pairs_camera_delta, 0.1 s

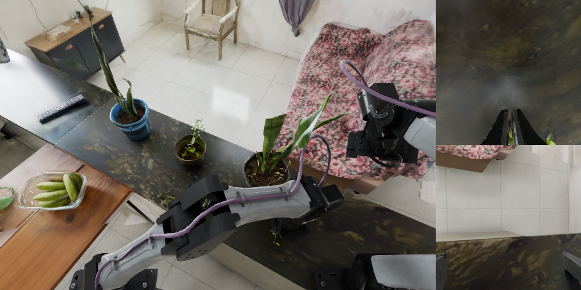R 437 24 593, 53 30 79, 81 9 -58, 89. L 187 251 651, -1 59 80, 44 73 -53, 4. Camera 692, 0 -59 -80

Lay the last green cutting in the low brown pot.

R: position x=+0 y=+0 z=+0 grip=+1 | L: position x=+0 y=-13 z=-18 rotation rx=+0.3 ry=-0.1 rz=+0.1 grip=-2
